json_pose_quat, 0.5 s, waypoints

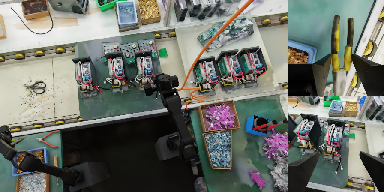R 350 -305 353, 75 -1 -66, 1 -100 2, 86. L 312 633 142, -3 17 -99, 99 15 0, 40. Camera -48 -95 1468, 29 -9 -95, -31 -95 0
{"right": {"position": [0.350, -0.305, 0.353], "rotation": [0.008, 0.911, 0.009, 0.413], "gripper": 0.086}, "left": {"position": [0.312, 0.633, 0.142], "rotation": [0.066, -0.648, -0.757, -0.056], "gripper": 0.040}}

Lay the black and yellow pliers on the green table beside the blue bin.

{"right": {"rotation": [0.008, 0.911, 0.008, 0.413]}, "left": {"position": [0.312, 0.633, 0.113], "rotation": [0.068, -0.646, -0.758, -0.055], "gripper": 0.000}}
